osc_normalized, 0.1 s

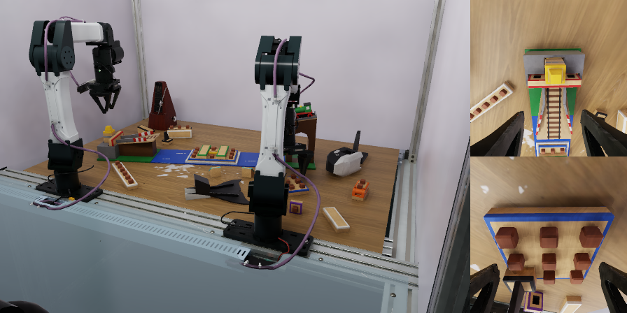R 270 -266 41, -20 -16 -97, 62 -78 0, 89. L 271 372 176, 0 2 -100, 95 32 1, 52. Camera -722 -550 503, 85 38 -37, 41 -91 0

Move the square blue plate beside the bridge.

[-0.003, 0.000, -0.010, 0.000, 0.000, 0.000, -1.00, 0.000, 0.000, 0.000, 0.000, 0.000, 0.000, -0.19]
